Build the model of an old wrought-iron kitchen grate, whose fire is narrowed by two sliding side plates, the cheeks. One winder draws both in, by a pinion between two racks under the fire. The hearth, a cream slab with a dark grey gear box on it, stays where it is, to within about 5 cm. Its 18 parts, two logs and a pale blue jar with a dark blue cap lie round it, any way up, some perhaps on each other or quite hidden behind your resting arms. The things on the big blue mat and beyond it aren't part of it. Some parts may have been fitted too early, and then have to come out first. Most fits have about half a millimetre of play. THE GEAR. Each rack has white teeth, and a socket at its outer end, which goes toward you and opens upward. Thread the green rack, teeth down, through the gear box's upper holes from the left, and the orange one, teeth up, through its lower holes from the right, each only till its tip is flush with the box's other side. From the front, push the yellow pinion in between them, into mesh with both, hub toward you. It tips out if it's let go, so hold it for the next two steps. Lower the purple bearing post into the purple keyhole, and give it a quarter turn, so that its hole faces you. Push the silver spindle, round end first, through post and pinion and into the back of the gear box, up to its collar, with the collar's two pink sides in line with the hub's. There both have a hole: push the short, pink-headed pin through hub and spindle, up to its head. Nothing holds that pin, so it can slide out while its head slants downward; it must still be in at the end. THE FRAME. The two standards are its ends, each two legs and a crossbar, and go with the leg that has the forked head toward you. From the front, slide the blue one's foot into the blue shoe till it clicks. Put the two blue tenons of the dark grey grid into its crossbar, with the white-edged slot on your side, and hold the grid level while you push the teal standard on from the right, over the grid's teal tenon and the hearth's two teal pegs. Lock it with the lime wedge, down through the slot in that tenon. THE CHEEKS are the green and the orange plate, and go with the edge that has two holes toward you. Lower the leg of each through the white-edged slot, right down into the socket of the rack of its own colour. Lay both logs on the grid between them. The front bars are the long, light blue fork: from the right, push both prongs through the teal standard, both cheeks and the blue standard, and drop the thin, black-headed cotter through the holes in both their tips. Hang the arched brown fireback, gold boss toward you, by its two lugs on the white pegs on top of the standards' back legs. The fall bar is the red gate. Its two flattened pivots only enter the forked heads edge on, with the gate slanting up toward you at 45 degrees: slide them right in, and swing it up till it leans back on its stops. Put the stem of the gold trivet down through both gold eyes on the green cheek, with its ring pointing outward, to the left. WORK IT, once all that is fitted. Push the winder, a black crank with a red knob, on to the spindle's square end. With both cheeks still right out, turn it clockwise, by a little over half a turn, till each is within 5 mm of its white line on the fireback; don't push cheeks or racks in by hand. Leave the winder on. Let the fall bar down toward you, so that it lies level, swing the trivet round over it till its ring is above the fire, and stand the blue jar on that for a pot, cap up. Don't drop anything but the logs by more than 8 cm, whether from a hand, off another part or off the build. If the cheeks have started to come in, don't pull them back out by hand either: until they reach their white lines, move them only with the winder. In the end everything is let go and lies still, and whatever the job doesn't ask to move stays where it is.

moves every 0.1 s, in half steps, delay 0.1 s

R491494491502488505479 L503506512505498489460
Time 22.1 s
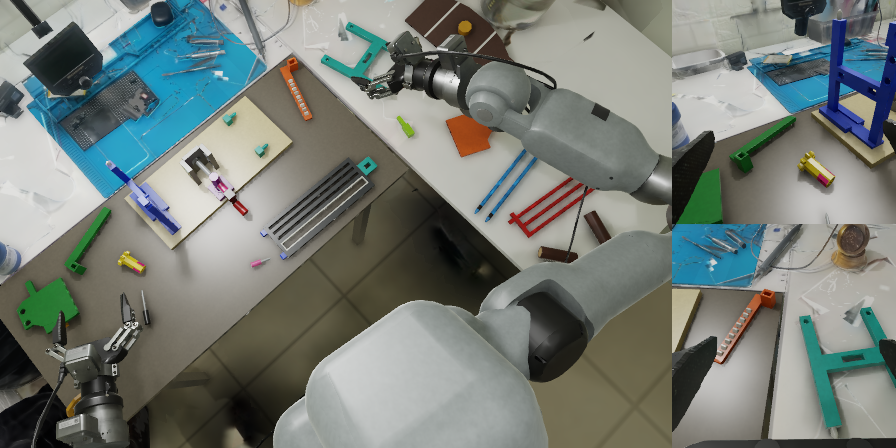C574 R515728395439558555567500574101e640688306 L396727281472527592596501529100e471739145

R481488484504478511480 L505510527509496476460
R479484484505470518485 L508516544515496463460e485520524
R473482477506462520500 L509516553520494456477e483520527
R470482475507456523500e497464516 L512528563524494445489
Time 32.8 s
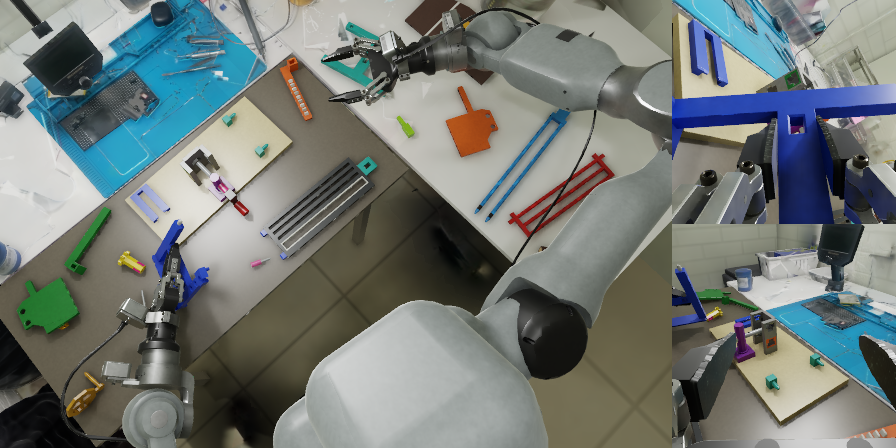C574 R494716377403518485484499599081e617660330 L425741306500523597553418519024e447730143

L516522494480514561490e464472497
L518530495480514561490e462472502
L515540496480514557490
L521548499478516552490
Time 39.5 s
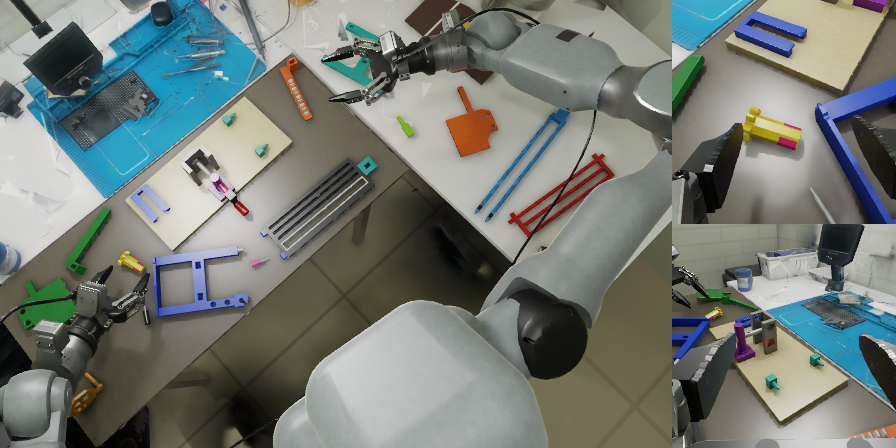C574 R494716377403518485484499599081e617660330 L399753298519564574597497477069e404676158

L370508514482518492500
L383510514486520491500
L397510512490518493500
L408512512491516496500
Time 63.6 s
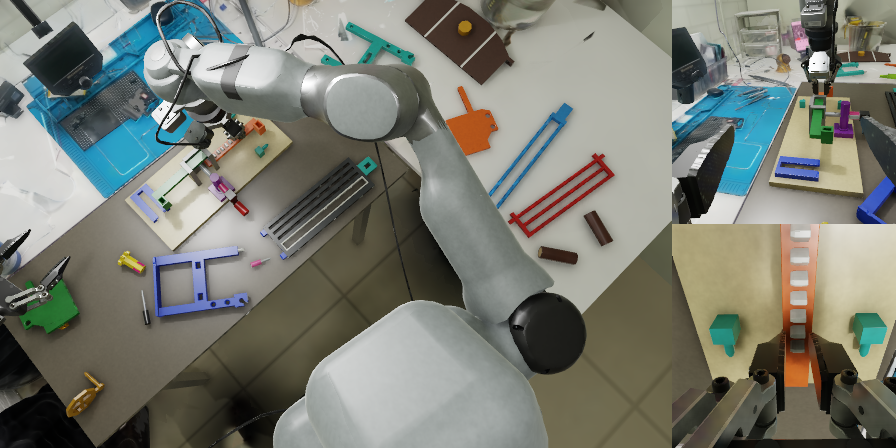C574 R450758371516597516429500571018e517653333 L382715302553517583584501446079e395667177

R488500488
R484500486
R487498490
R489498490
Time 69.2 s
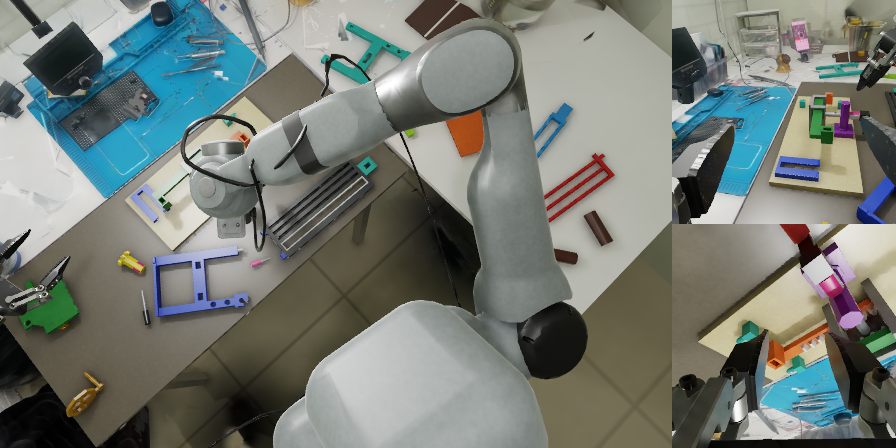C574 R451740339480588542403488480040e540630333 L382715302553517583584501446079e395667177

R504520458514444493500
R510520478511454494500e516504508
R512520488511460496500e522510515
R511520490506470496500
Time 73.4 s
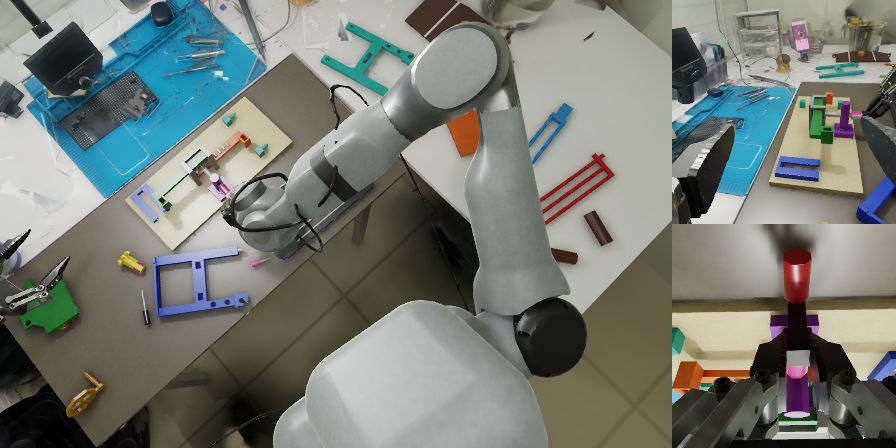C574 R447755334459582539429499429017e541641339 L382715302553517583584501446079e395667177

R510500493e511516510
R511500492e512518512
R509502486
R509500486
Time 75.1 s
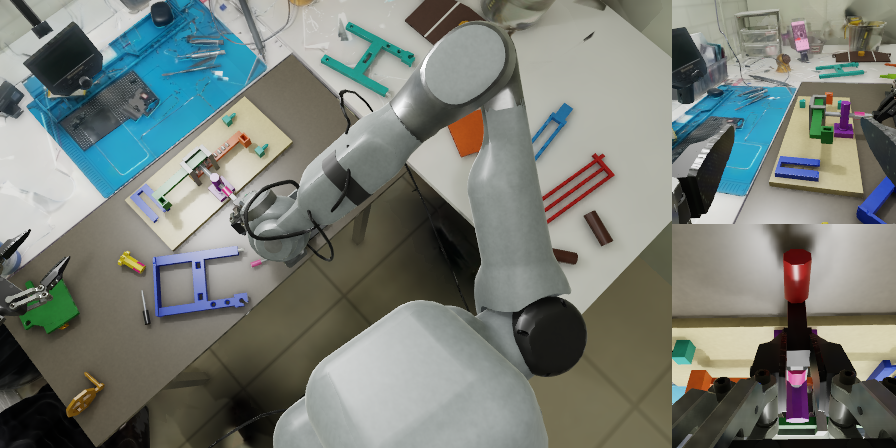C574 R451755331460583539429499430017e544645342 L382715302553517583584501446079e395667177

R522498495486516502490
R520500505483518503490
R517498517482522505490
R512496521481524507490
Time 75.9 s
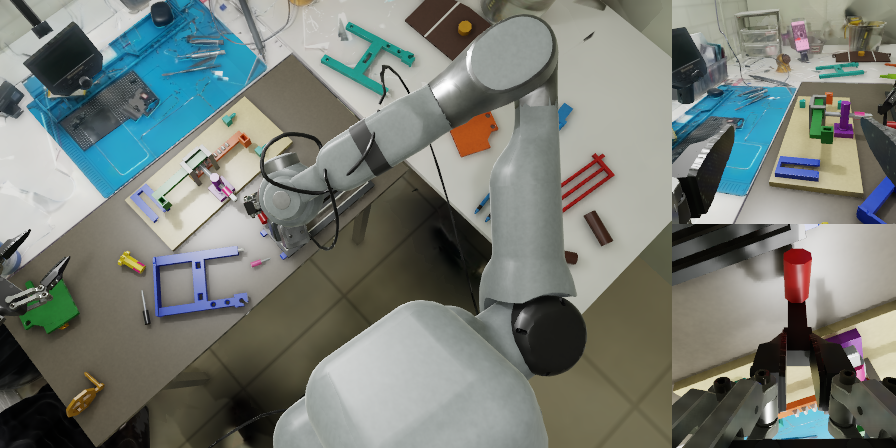C574 R460755334465589528412479458017e560650346 L382715302553517583584501446079e395667177

R520500529471538511490
R524502529466540511490
R525502532466542511490
R525500532466542511490e563522498
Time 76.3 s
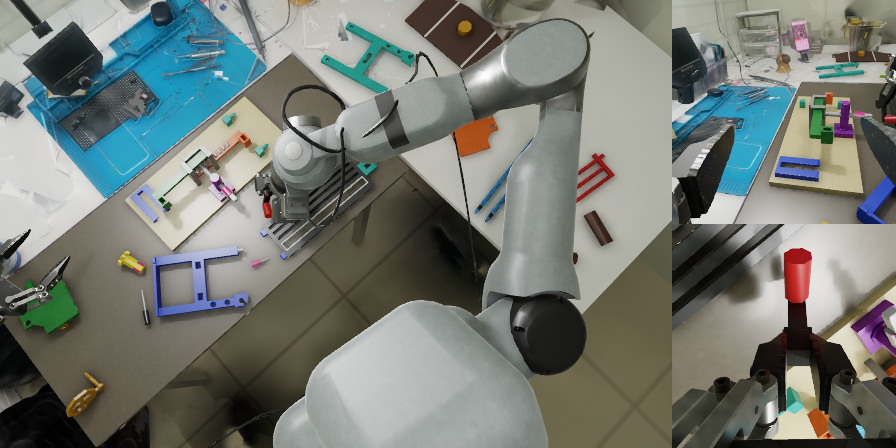C574 R465756339466593516406467490017e573656347 L382715302553517583584501446079e395667177

R526504530464542512490e562522494
R530506536464544510490
R532510535464546510490
R529506533464546512490
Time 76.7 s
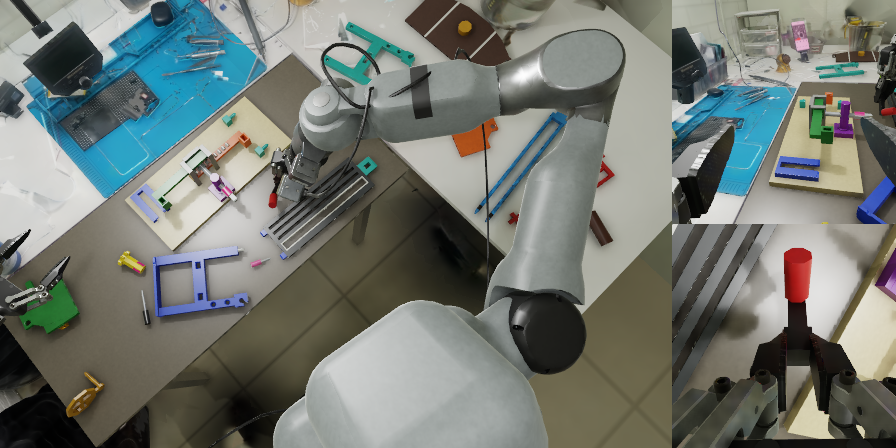C574 R471756344462592502412463528017e586662346 L382715302553517583584501446079e395667177

R530508534464546512490
R531508537464548510490
R533510538463550509490
R532510539464550510490
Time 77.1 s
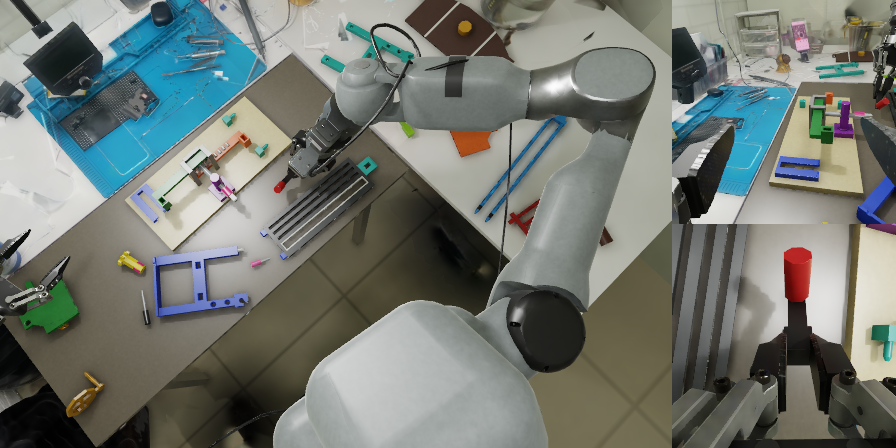C574 R478758349453588491431470565017e599669342 L382715302553517583584501446079e395667177

R532510539467548509490
R531510537467546509490
R529510533472540507490
R526512530476536504490
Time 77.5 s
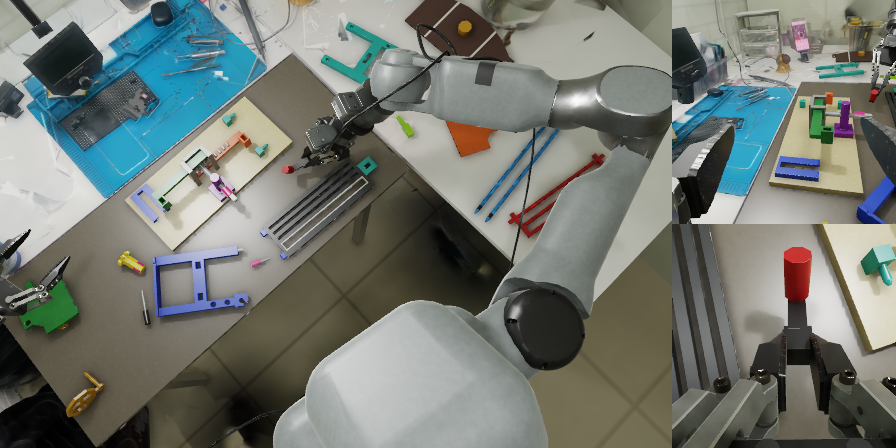C574 R484760355444582487459486590017e609674338 L382715302553517583584501446079e395667177

R518508522480528504490
R516508518487520505490
R512506517489516504490
R511504514490514502490e507494494
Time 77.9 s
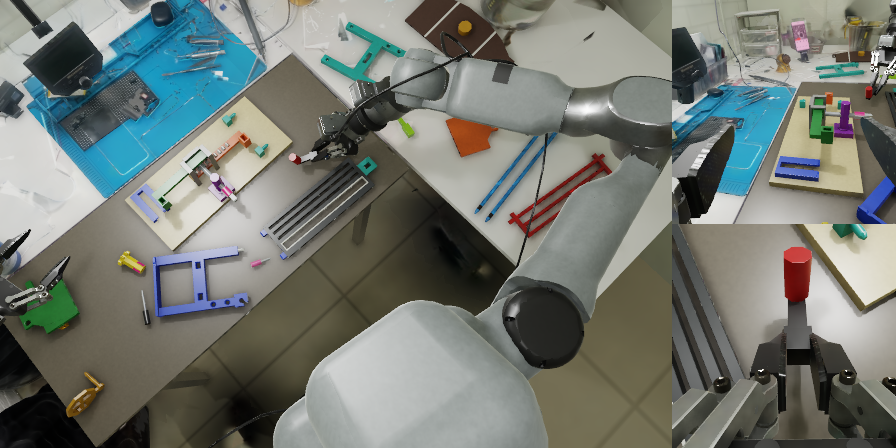C574 R488761359439578487476497597017e614676335 L382715302553517583584501446079e395667177

R506502511496510500490e503492499
R505502509
hold
hold
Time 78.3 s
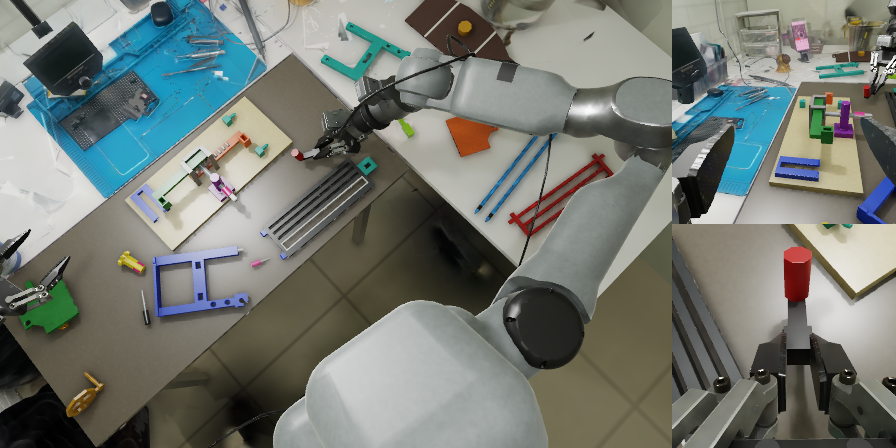C574 R489762360438577488481500598017e615676334 L382715302553517583584501446079e395667177

hold
R500506500
R500512500502500496490
R499514497
R500516496
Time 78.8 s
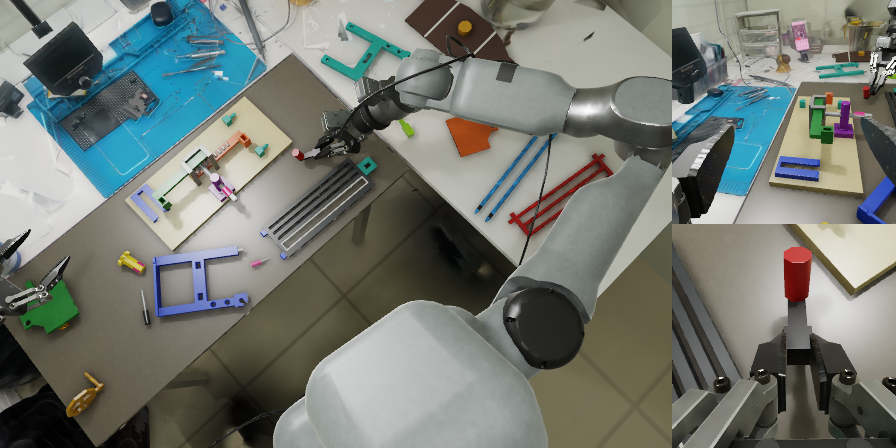C574 R489763361438578489482500598017e614676334 L382715302553517583584501446079e395667177

R504518497501500498490
R504518497
R502512496
R500510496
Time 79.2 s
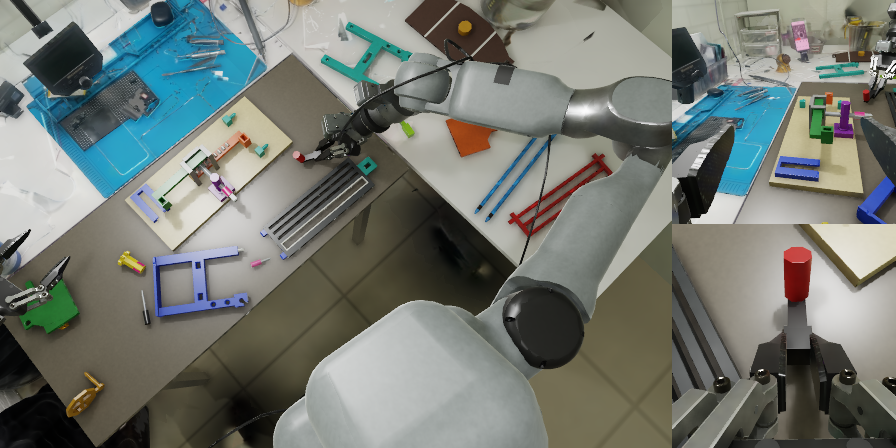C574 R490765360439579489482499598017e614676335 L382715302553517583584501446079e395667177

R499510497
R499510497
R500508500
R499504502
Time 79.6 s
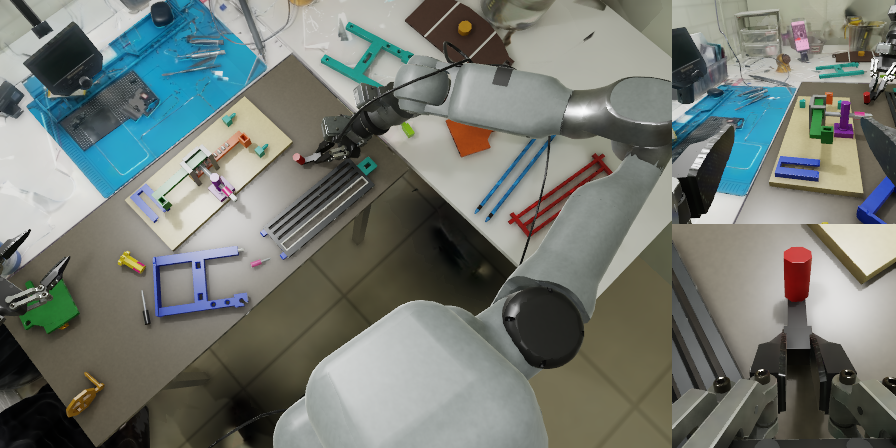C574 R490766360439579489482499598017e614677335 L382715302553517583584501446079e395667177

hold
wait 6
R500502500501500498524
R501502498501500498524
R501500498500500500520
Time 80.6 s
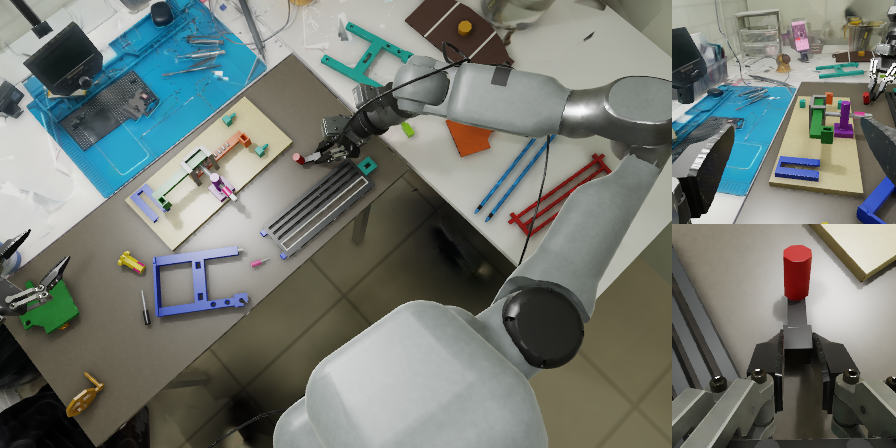C574 R489767360440579489482499598026e613677335 L382715302553517583584501446079e395667177

R501498498500500500506
hold
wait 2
R504492502499498502500
R509484504
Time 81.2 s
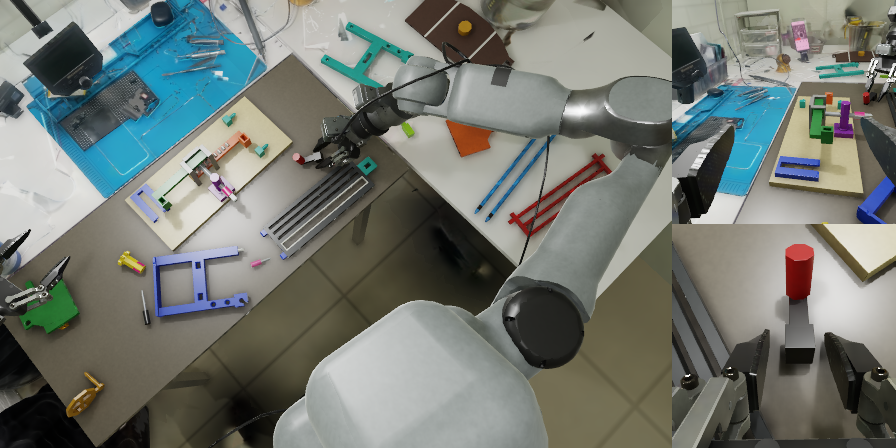C574 R490767360440579489481499598039e614676335 L382715302553517583584501446079e395667177

R520472509
R528462511
R529456509
R527454508
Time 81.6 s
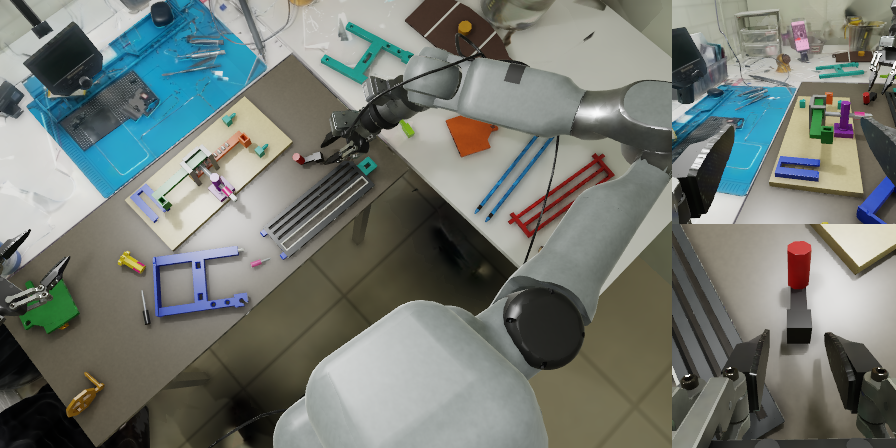C574 R495762361440579488481500598039e617675332 L382715302553517583584501446079e395667177

R513470506
R501488503
hold
hold
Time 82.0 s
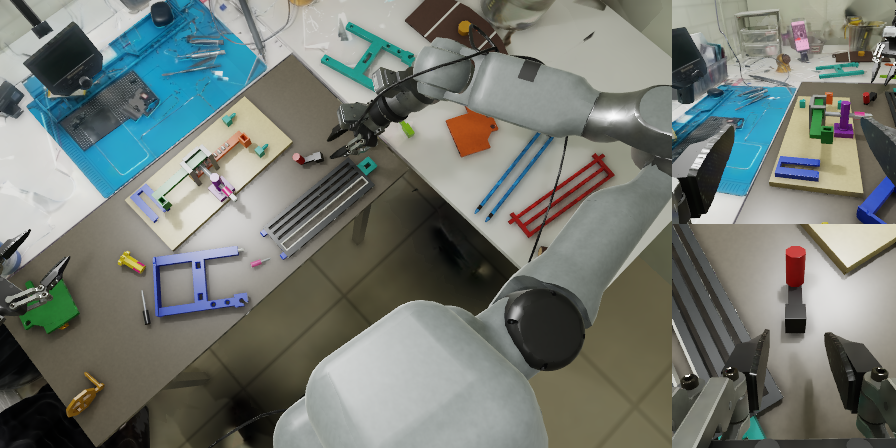C574 R497757362439579489481499598039e620674330 L382715302553517583584501446079e395667177

hold
R487494494508488497500
R475490488514476493500
R457480478521462492500
R452478475527454490500
R446474473529446489500
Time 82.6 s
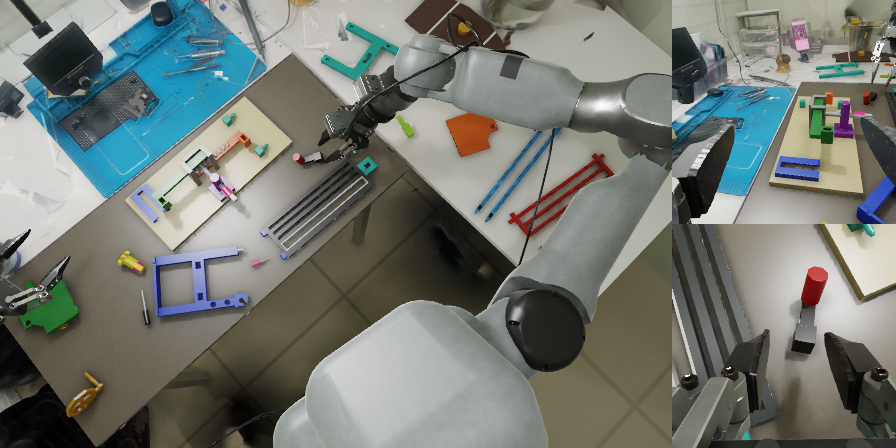C574 R492755358447584486460490591039e613672335 L382715302553517583584501446079e395667177

R444474469533440487500
R441478470535436486500
R437478469537434486500
R437482470535434486500e387438525
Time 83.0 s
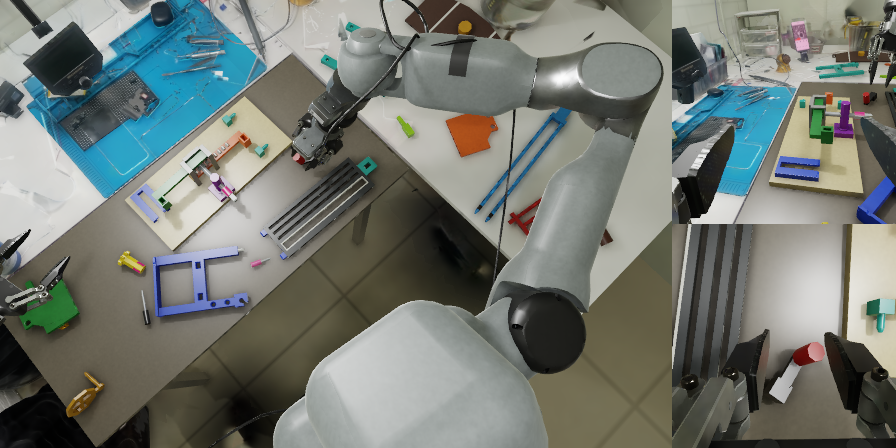C574 R480751351462592487423476559039e595664343 L382715302553517583584501446079e395667177

R434484467535432486500e380434517
R436486472535432486500
R436486472535432486500
R437488475535434486500
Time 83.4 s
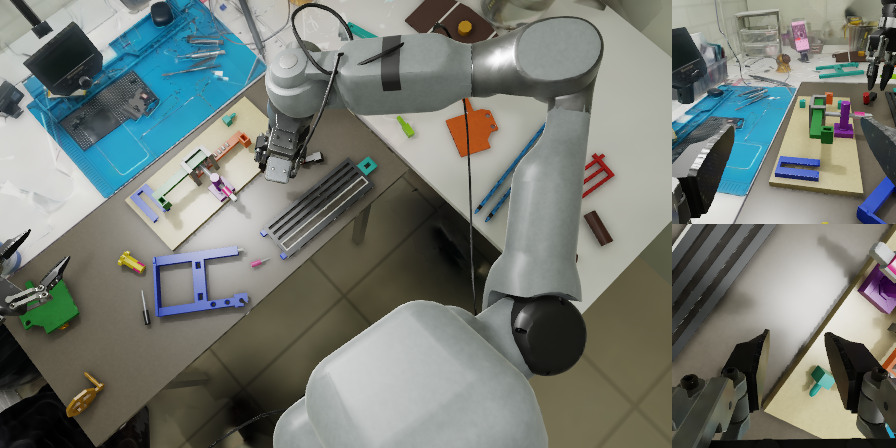C574 R466747344476597496403476506039e571653346 L382715302553517583584501446079e395667177

R439488474535434486500
R447488476532440488500
R454490476529448489500e420456469
R465492481525456489500e435462470
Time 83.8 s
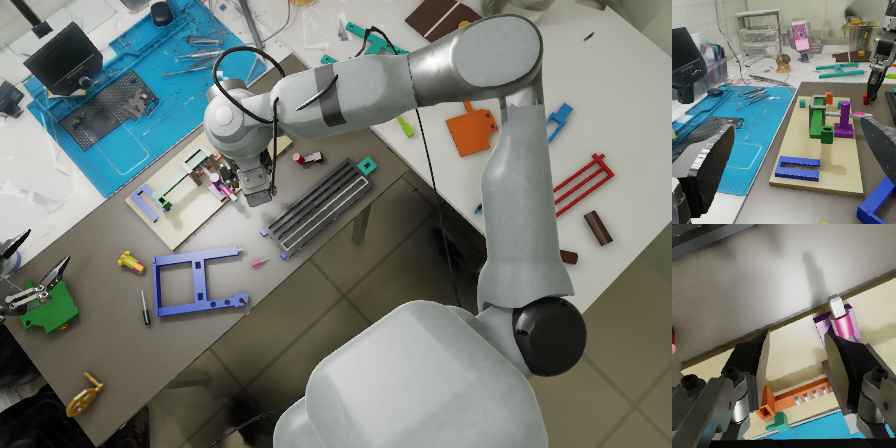C574 R454745338484598511410490457039e551645343 L382715302553517583584501446079e395667177

R469492486524460491500
R476494491518470495500
R482496487511478494500
R486496491509482495500
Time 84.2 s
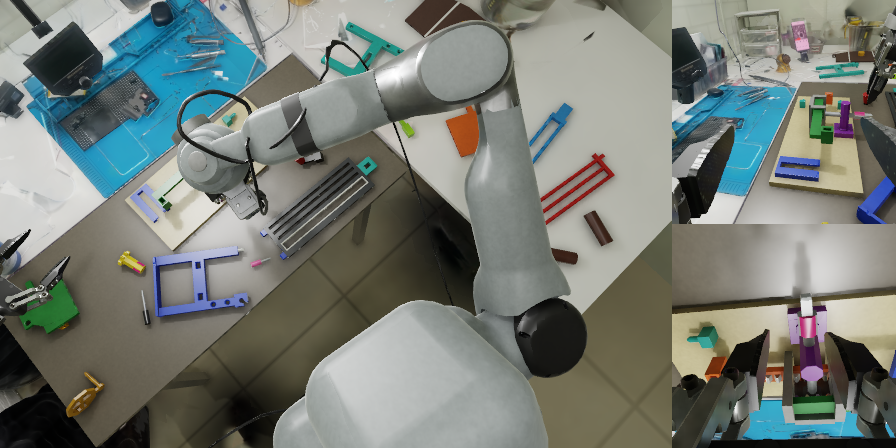C574 R448744335484596522424503435039e540640338 L382715302553517583584501446079e395667177

R485496493510486498500
R490498498504492500500
R498500495e498508504
hold
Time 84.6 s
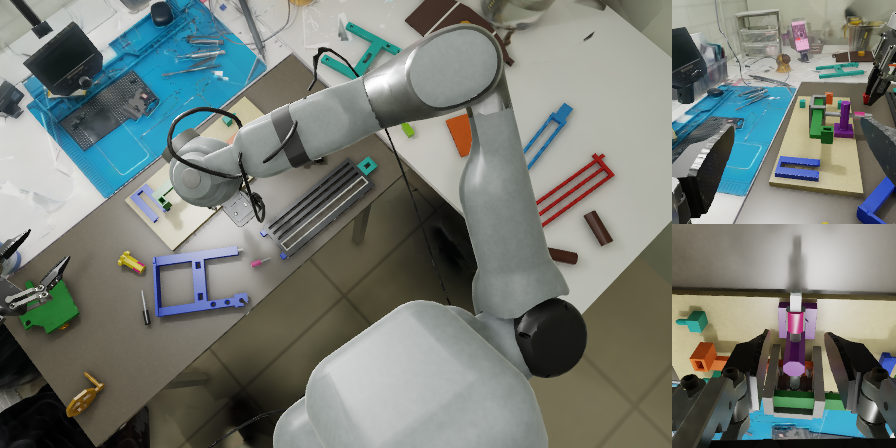C574 R446743334484595525430507429039e537639337 L382715302553517583584501446079e395667177

hold
hold
hold
R496518503501500498500
R493536506502500496500
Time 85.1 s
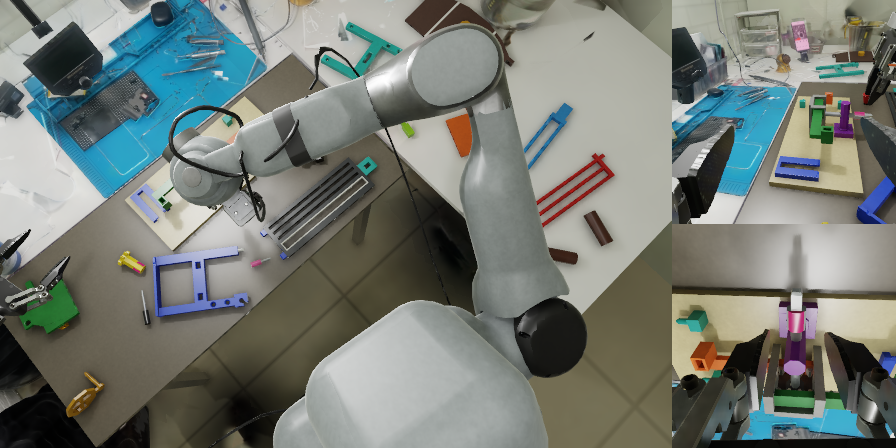C574 R446743334484595525430507429039e537640337 L382715302553517583584501446079e395667177

R492542507
R495538511
R497530512
R499528511e497532512
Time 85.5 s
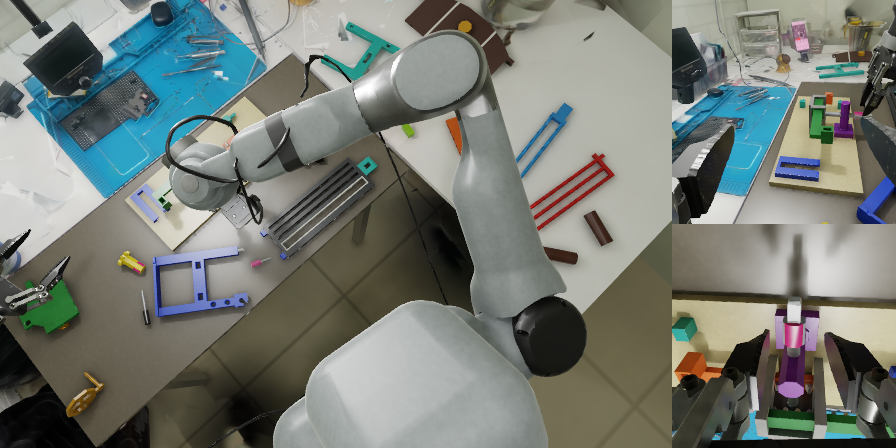C574 R445750335485596526431508428039e534644338 L382715302553517583584501446079e395667177

R498520508e499532513
R496514503
R495504502
hold
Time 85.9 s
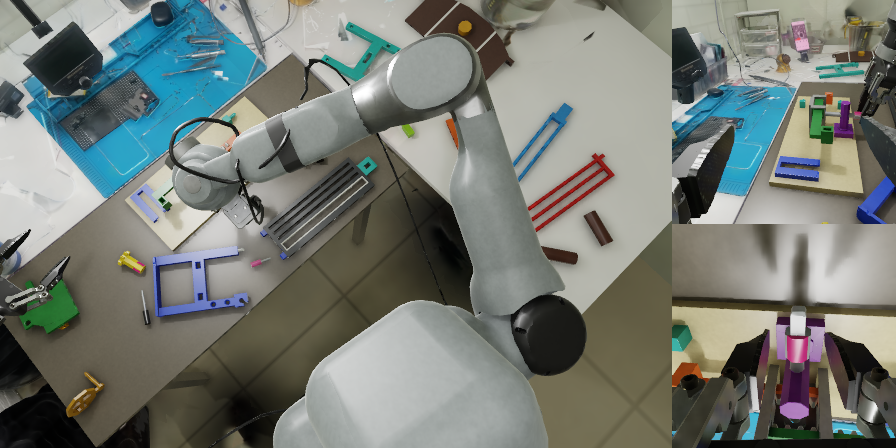C574 R445754336486596526431509428039e534648340 L382715302553517583584501446079e395667177

hold
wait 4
R500500500500500500461
R500500500500500500461
R500500500500500500474
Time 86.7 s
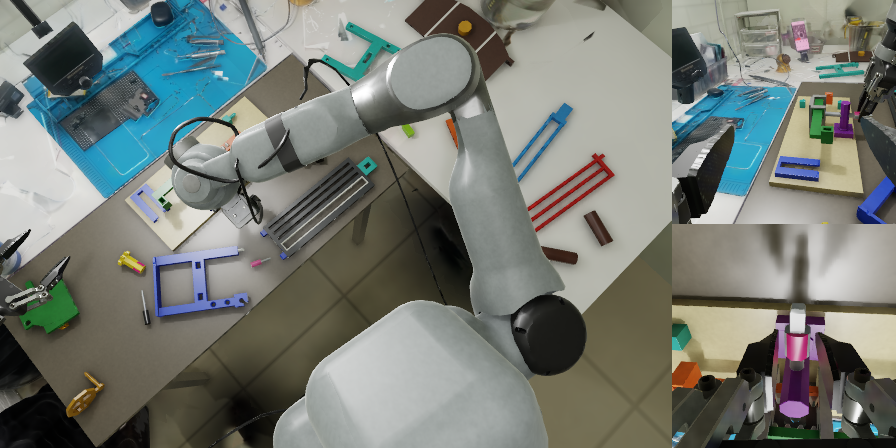C574 R445754337486596526430509429022e534648340 L382715302553517583584501446079e395667177

R500500500500500500485
R500500500500500500485
R500500500500500500485
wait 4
R504498495
R509498491502500501490
R512498488
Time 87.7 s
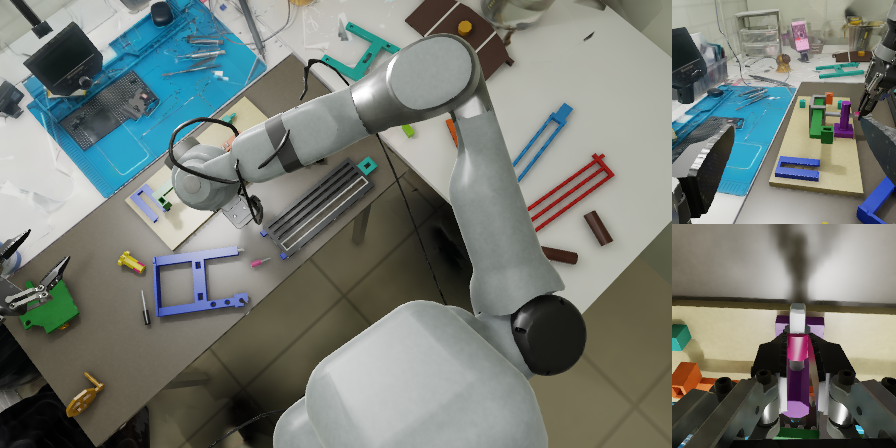C574 R445754336485595526430509429016e534648340 L382715302553517583584501446079e395667177

R511498492
R510498493
R512498493e512506508
R511498492e512508508
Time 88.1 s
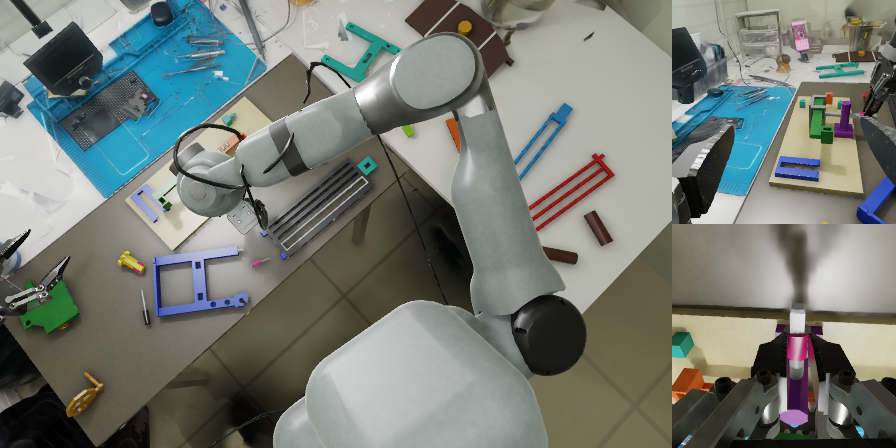C574 R447754334485595526430509429016e535648340 L382715302553517583584501446079e395667177

R511498492
R511498490
R511498490
R511496490
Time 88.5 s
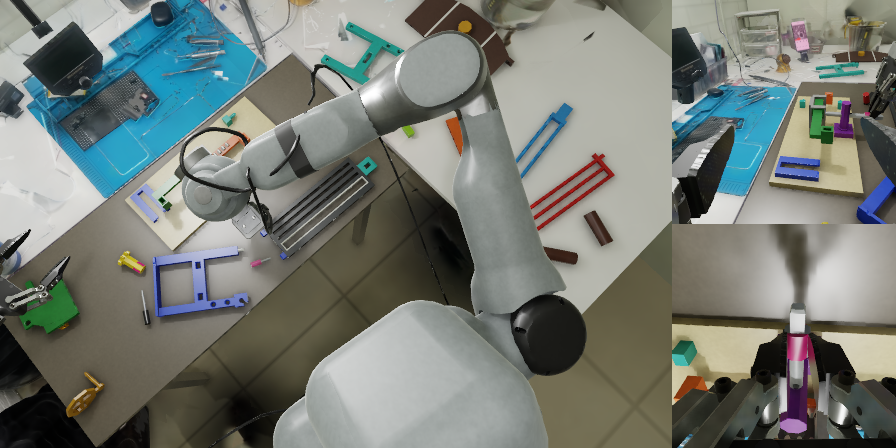C574 R449754333485595526430509429016e536649341 L382715302553517583584501446079e395667177

R513496491
R511496492
R511496492
R511496490
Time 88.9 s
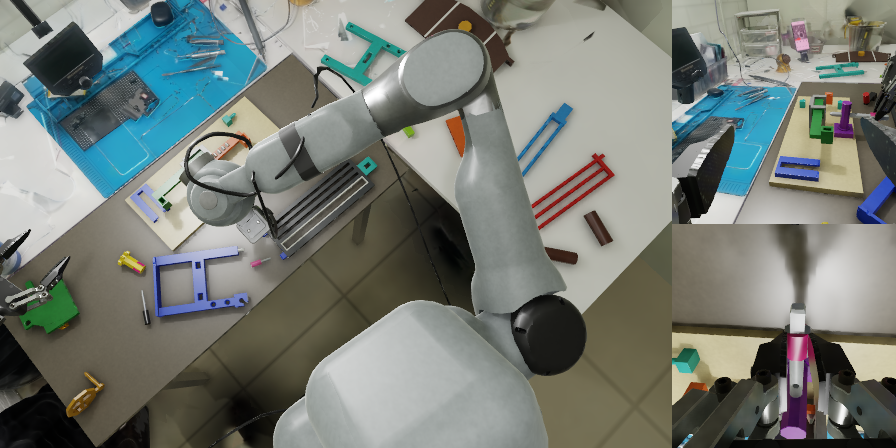C574 R450754331485595526430509429016e537648341 L382715302553517583584501446079e395667177

R511496490
R511496490
R511496490
R509496491
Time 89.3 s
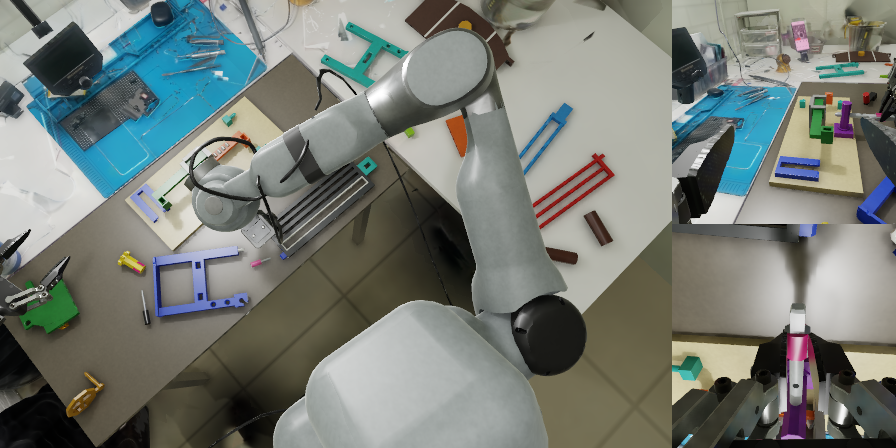C574 R452755329485595526430509429016e538648341 L382715302553517583584501446079e395667177

R509496491
R511496490
R511496490
R511496490
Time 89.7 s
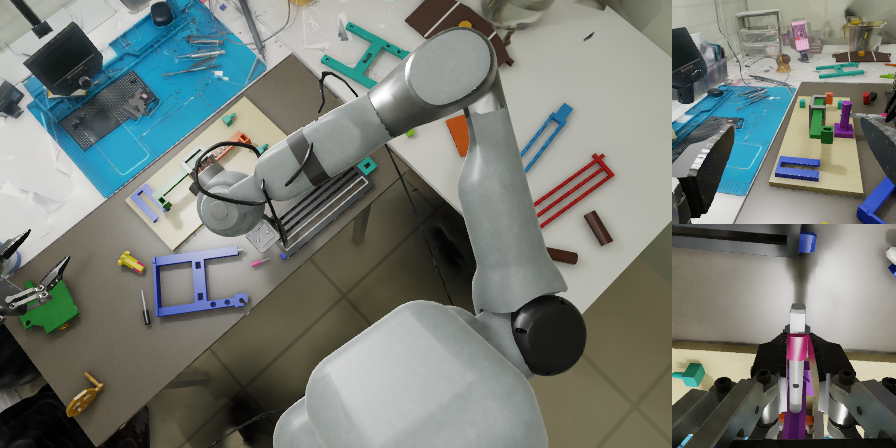C574 R454755327485595526430509429016e539647341 L382715302553517583584501446079e395667177

R511496490e504484495
R511496492e504484495
R510496493
R511498490
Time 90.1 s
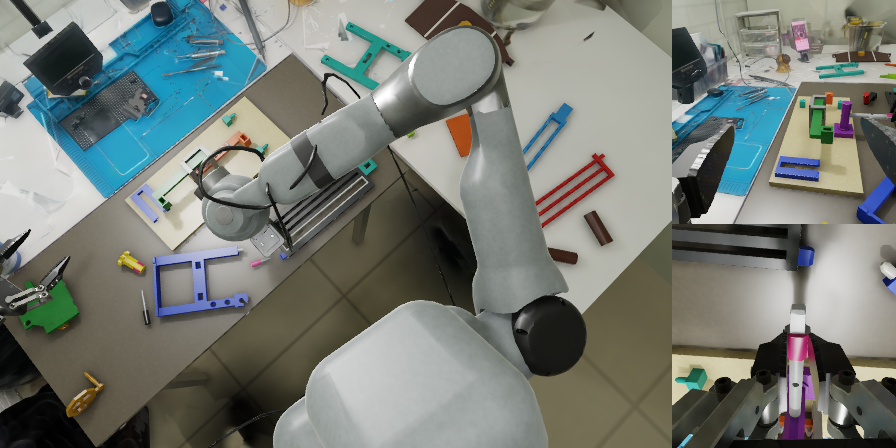C574 R456754325485595526430509429016e539646341 L382715302553517583584501446079e395667177

R511498490
R513498491
R515498492
R513498491
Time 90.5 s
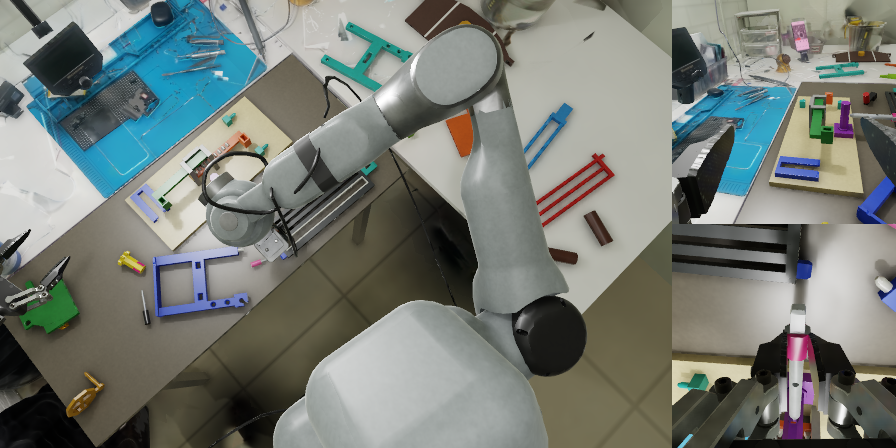C574 R458754323485595526430509429016e540645341 L382715302553517583584501446079e395667177

R509498495
R505498498
hold
hold
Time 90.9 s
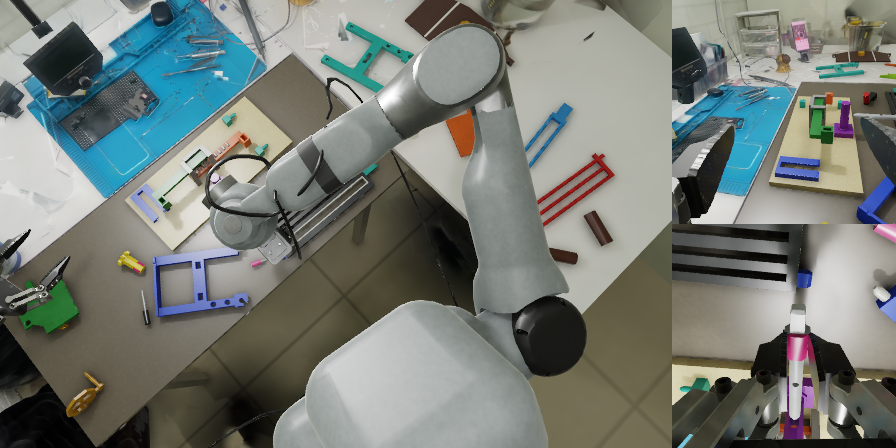C574 R459754322485595526430509429016e541645341 L382715302553517583584501446079e395667177

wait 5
R515494509
R532488517
R547484542501500503490
R554482558500500504490
R566486572497500505490e606482505
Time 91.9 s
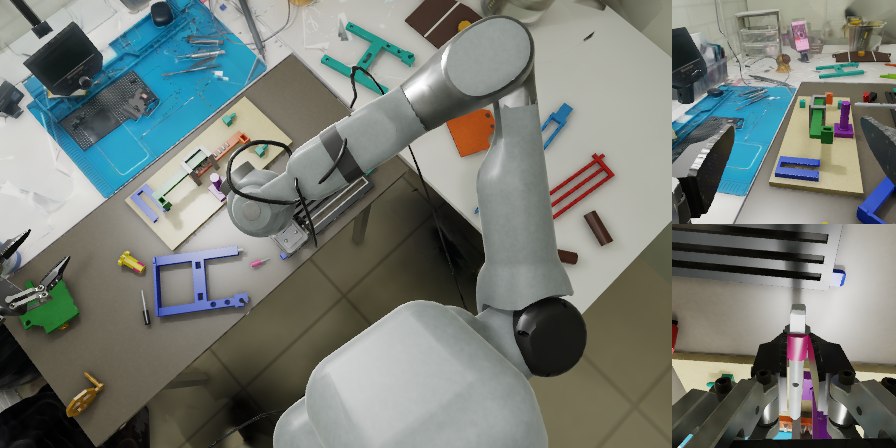C574 R466751328484595526430508429016e551643342 L382715302553517583584501446079e395667177

R572490578499500506490e611486499
R580502584501502498490
R581512577498500490490
R576520579497500492490
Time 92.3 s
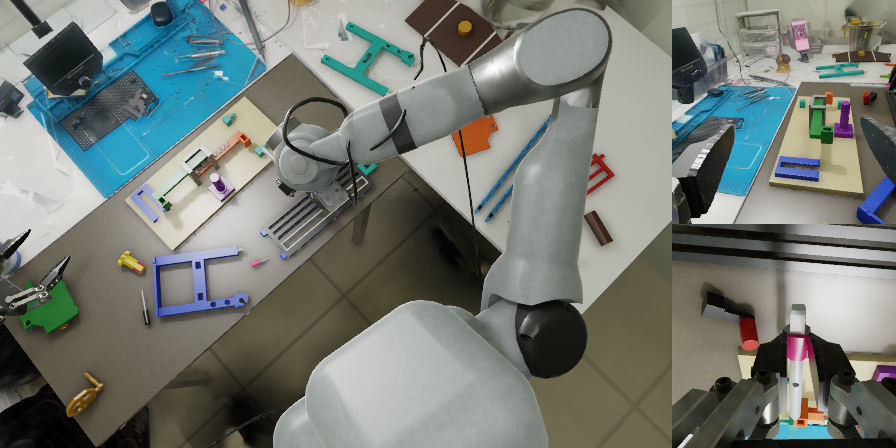C574 R481750344482595526431507428016e572643343 L382715302553517583584501446079e395667177

R570522586
R566530575496504498490e561514491
R562534566493506501490e553510490
R554532558493506501490
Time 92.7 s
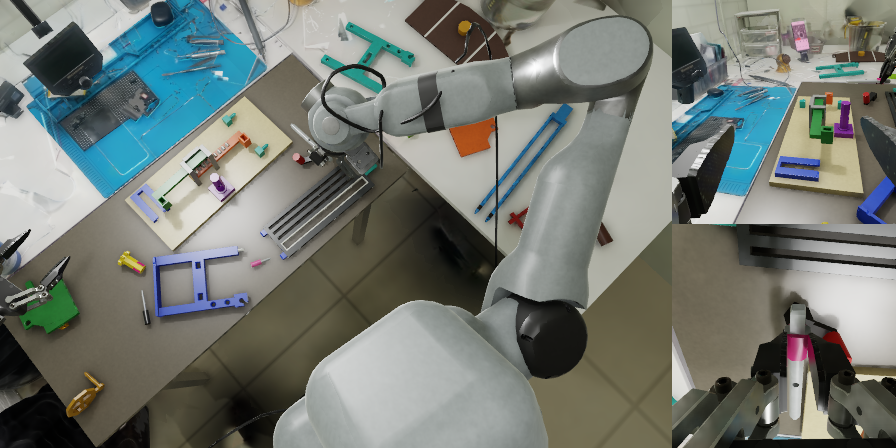C574 R494754359484596523431506428016e586646342 L382715302553517583584501446079e395667177

R551532552493508501490
R535528538493506501490
R529524531491504500490e511498496
R520518523495502502490e503486495
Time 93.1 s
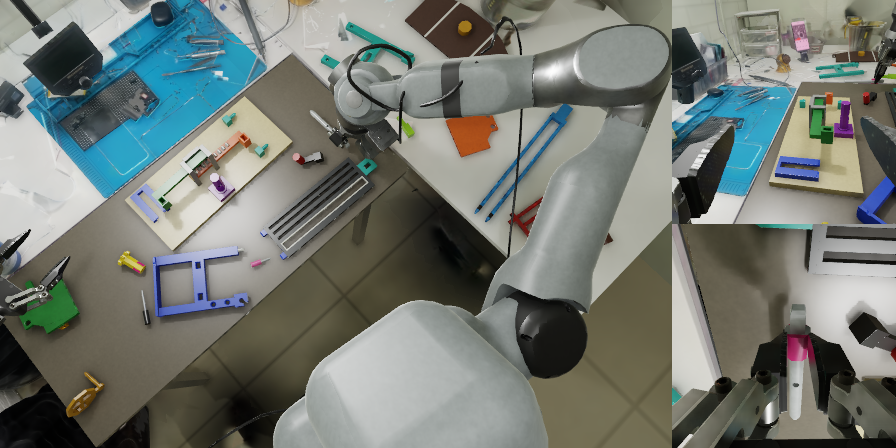C574 R502760368483597519428501430016e593650340 L382715302553517583584501446079e395667177

R519512525
R510508511
R506504505
R504504502
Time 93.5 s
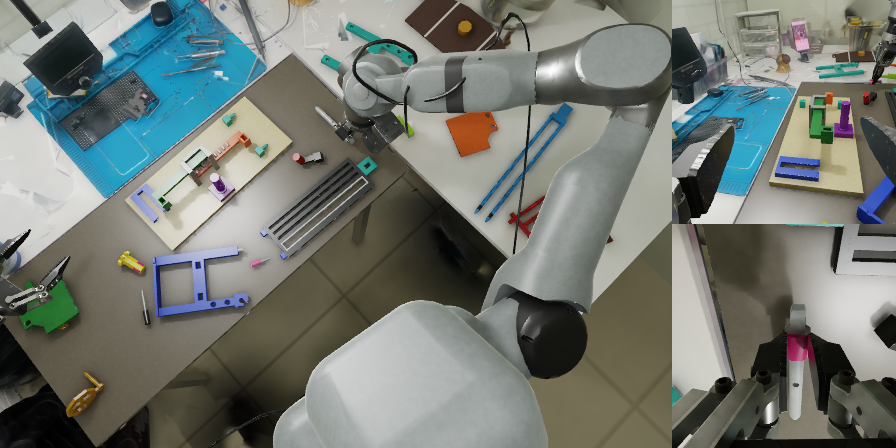C574 R504761371482597518428500431016e594648340 L382715302553517583584501446079e395667177

R504504500
R504504502
R504504502
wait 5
R501506498
R501512498
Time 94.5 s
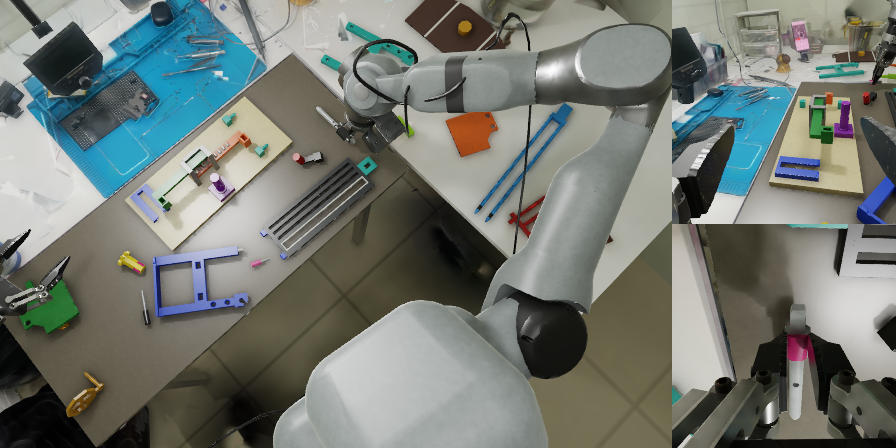C574 R505762372483597518428500431016e594648340 L382715302553517583584501446079e395667177

R501514498
R501514498e485480500
R500514500e479474497
R503508504
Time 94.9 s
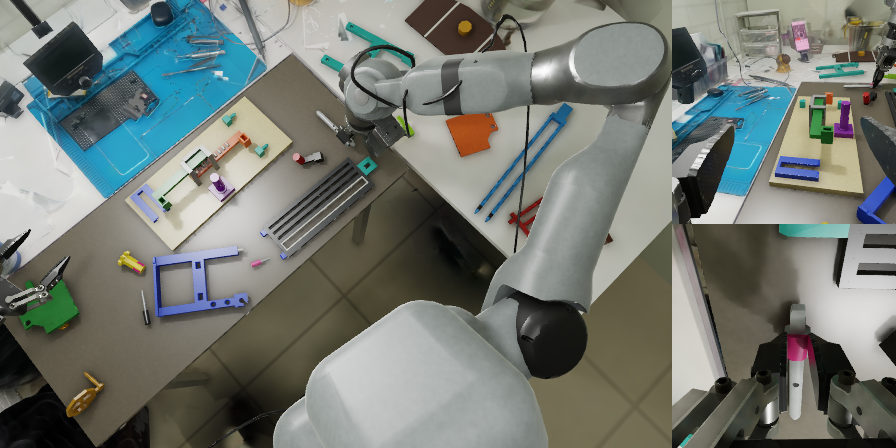C574 R505765371483597517428499431016e592648340 L382715302553517583584501446079e395667177

R501506503
R497504501
R497506501e484480497
R499506502e479474497
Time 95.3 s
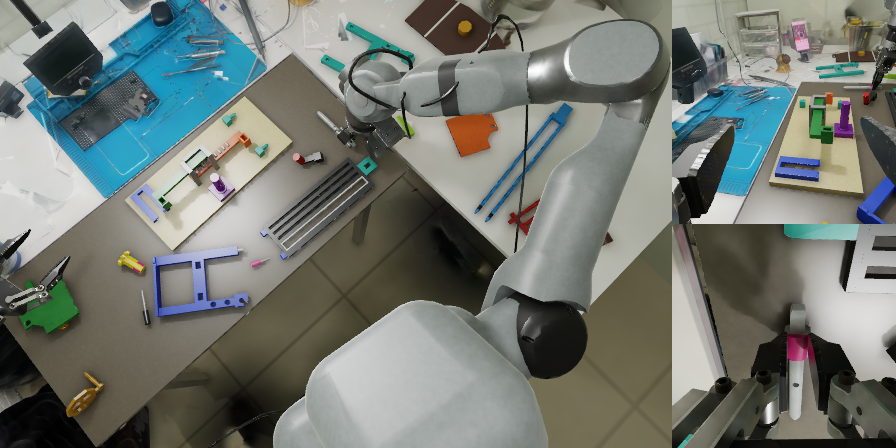C574 R505766371483597518428500431016e591646340 L382715302553517583584501446079e395667177

R500500500
R500500500
hold
hold
